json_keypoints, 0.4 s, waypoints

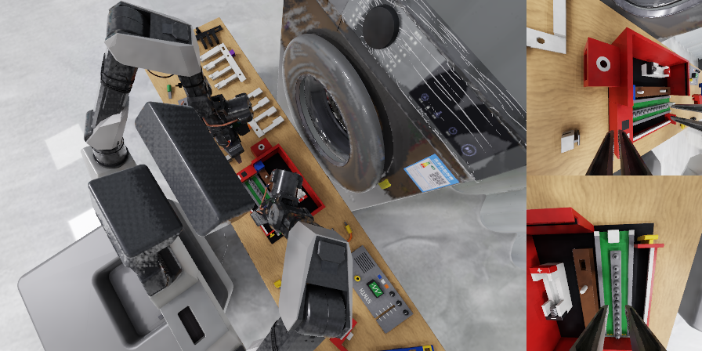R 250 -36 403, 2 25 -97, -100 1 -2, 15. L 249 129 410, 0 -51 -86, -1 -86 51, 0. Camera 186 -105 1167, 13 19 -97, 83 -56 0
{"right": {"points": [246.7, -66.0, 519.5, 267.3, -36.2, 403.8, 231.8, -35.8, 403.0]}, "left": {"points": [248.3, 189.6, 513.4, 248.5, 120.0, 415.2, 248.7, 137.2, 405.0]}}

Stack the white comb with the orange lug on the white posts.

{"right": {"points": [246.7, -66.1, 519.7, 266.7, -36.2, 403.9, 232.4, -35.9, 403.1]}, "left": {"points": [277.7, 205.2, 533.6, 281.2, 148.5, 426.0, 281.8, 186.4, 413.4]}}
